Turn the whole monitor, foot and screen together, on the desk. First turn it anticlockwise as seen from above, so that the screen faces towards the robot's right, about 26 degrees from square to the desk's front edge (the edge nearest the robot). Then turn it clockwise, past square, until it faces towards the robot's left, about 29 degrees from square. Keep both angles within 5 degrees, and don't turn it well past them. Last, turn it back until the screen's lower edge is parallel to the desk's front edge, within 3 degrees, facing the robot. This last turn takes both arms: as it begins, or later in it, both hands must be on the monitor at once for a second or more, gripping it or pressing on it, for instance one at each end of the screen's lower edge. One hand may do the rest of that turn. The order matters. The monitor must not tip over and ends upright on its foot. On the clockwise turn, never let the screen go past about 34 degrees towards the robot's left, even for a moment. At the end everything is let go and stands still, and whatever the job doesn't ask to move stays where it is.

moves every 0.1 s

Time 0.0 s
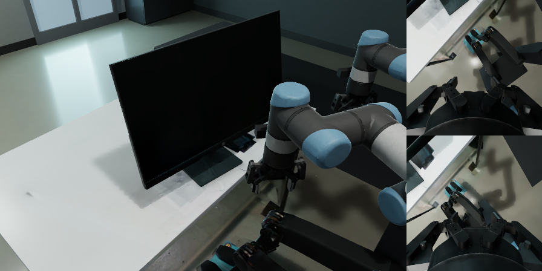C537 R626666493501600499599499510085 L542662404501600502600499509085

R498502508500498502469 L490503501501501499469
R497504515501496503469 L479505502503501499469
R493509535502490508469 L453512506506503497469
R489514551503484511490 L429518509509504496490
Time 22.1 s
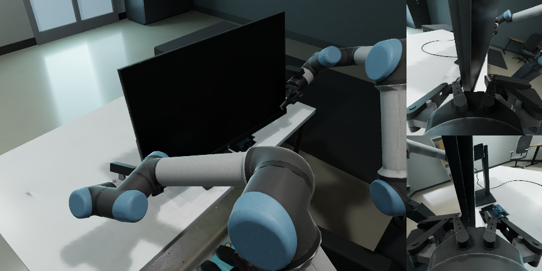C537 R576690554430546445449522583054 L460694445554546571584478451054

R492499511500496500500 L507496493500496500500
R492499511500496500500 L507496493500496500500
R492500511500496500500 L507496493500496500500
R492500510500496501500 L508496493500496500500
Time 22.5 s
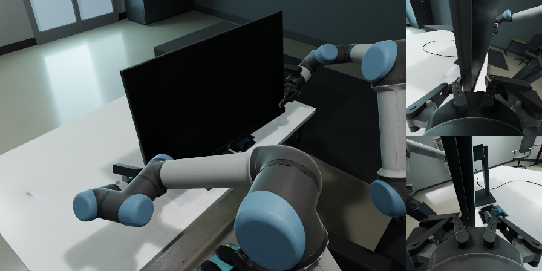C537 R575689557432546442446523581054 L462693444551546572586478454054

R492500510500496501500 L508497493500496500500
R492500510500496501500 L508497493500496500500
R491500510500496500500 L508497493500496500500
R491500510501496500500 L508496493500496500500
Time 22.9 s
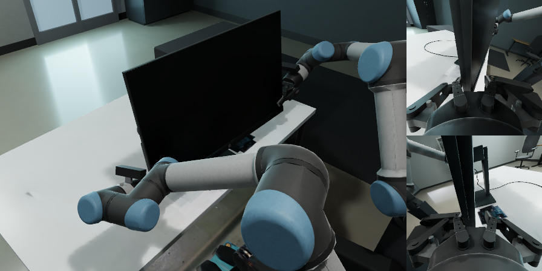C537 R573689559434545440443522579054 L464693442549546574587478456054

R491500510501496500500 L508496493500496501500
R491500510501496500500 L508496493500496501500
R491500510500496500500 L508496493500496501500
R491500510500496500500 L508497493500496500500
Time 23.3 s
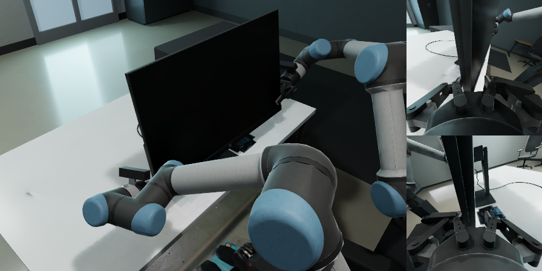C537 R572688561436546438441522578054 L467693441547546575588478459054

R491500510500496500500 L508497493500496500500
R492501509500496500500 L507497494500496500500
R492501508500496501500 L506497494500496500500
R494501506 L504497496
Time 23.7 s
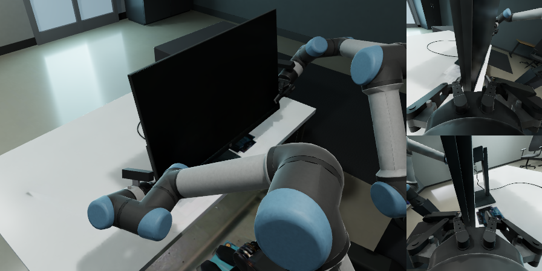C537 R570688563438546436439522576054 L469692440544546577590478462054

R495502504 L502497497
R496502503 L501498497
R497502502 L500498498
R497502501 L500498498
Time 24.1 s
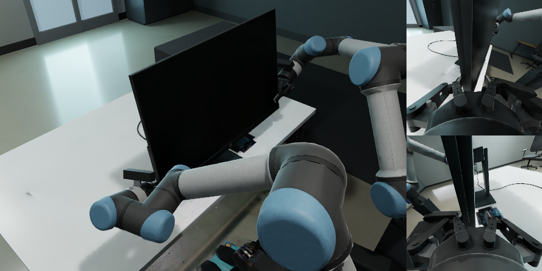C537 R570688564438545436438522575054 L469692440544546577590478463054

R497503501 L499498498
R497503501 L499498498
R497503501 L499498498
R497503501 L499498498
R497503501 L499498498
R497503501 L499498498
R498503501 L499498498
R498503501 L499498498
R498502502500500500516 L499498497500500500516
R499502502500500500516 L498497497500500500516
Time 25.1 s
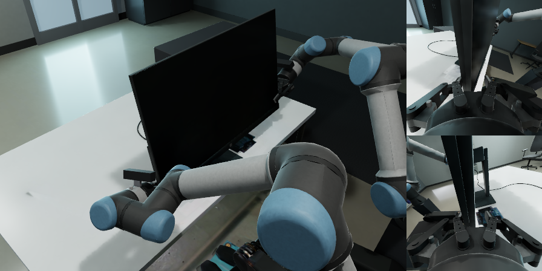C537 R570687564438545436438522575054 L469692440544546577590478463054

R503498507500500500516 L495494491500500500516
R508495512500500500516 L492491485500500500516
R517488521500500500505 L485483474
R526483529 L479477465
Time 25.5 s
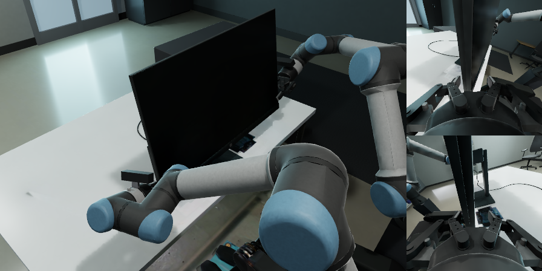C537 R571686566438546436438522575070 L468691437544546577590477463070

R532479536 L475473458
R536476540 L472470453
R534478537 L474471456
R531480533 L477474460
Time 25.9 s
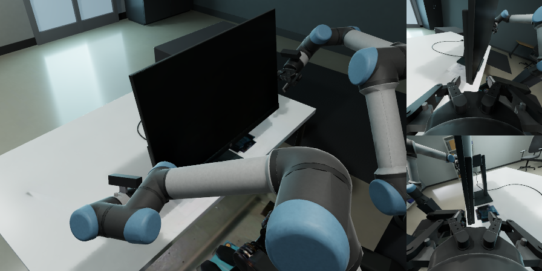C537 R579680574438546436438522575070 L462685427544546577590477463070

R523486525 L482479469
R517491518 L487485478
R510496512 L491490486
R506499507 L494494491
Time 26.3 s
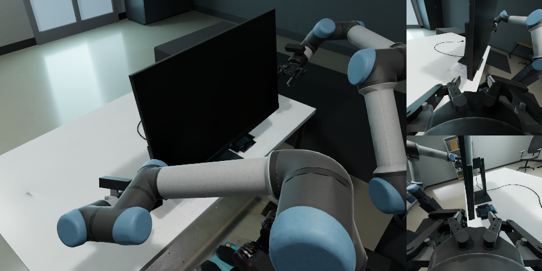C537 R584676579438546436438522575070 L459681421544546577590477462070

R503501505 L496496495
R502502503 L497498497
R501503502 L498498498
R501503502 L498499498
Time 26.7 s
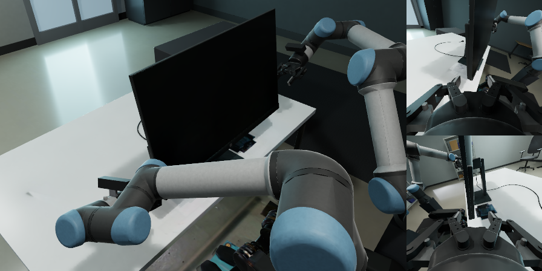C537 R584676580438546436438522575070 L459680420544546577590477462070

R501503502 L498499498
R501503502 L498499498
R501503502 L498499498
R500504501 L498499498
R500503501 L498499498
R500503501 L498499499
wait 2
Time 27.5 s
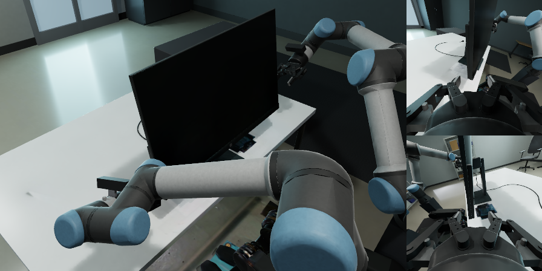C537 R584676580438545436438522575070 L458680420544546577590478463070

hold
hold
hold
hold
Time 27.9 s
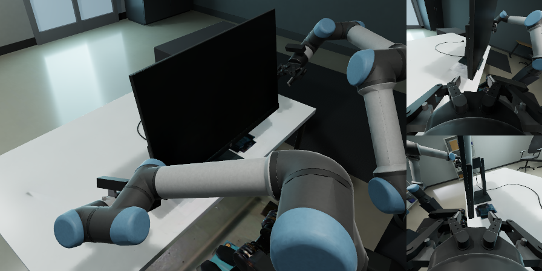C537 R584677580438545436438522575070 L458680420543546577590478463070

hold
hold
hold
hold
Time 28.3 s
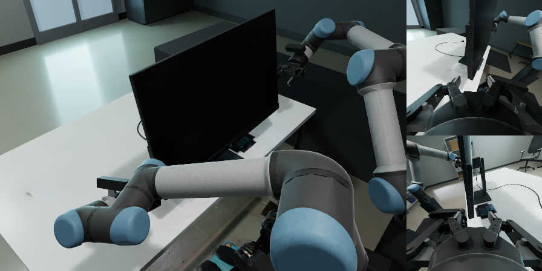C537 R584677580438545436438522575070 L458680420543546577590478463070

hold
hold
hold
hold
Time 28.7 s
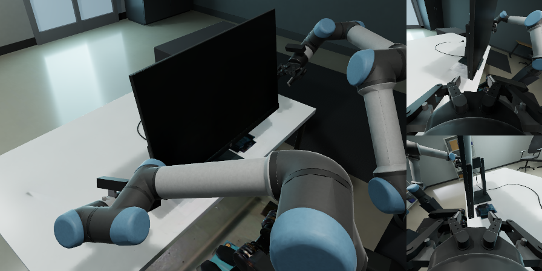C537 R584677580438545436438522575070 L458680420544546577590478463070

done
